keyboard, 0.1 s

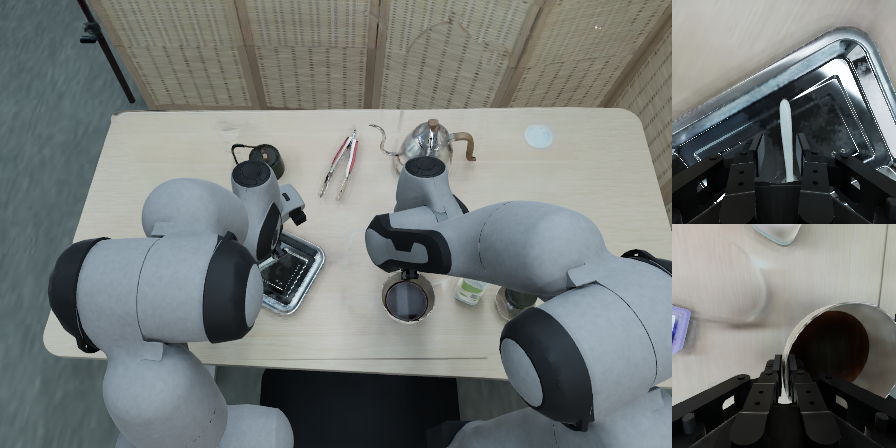R 154 1045 401, 1 97 -22, -1 -22 -97, 5. L -157 1089 481, -1 100 -1, 55 0 -84, 30. Camera 1140, 0 89 45, 100 0 0

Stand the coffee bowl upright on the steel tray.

R> x5 L> x1
